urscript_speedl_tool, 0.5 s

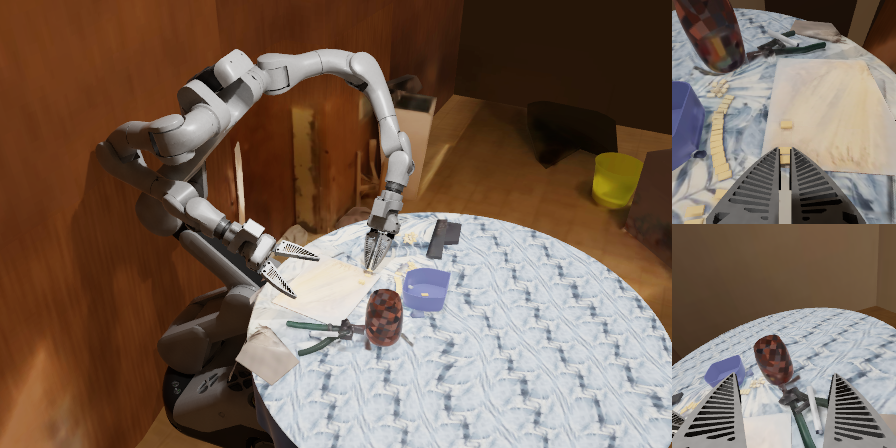R -82 1066 1309, 87 38 -33, -45 29 -85, 119. L 109 1223 1558, -29 76 -58, -89 0 45, 12. Camera 1255, 0 56 83, 100 0 0

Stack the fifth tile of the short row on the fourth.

speedl(in_tool([0.000, 0.000, 0.000, 0.00, 0.00, 0.00]), a=5) # right
rq_move(3) # right
speedl(in_tool([0.009, 0.000, 0.016, 0.00, 0.00, 0.00]), a=5) # left
rq_move(237) # left
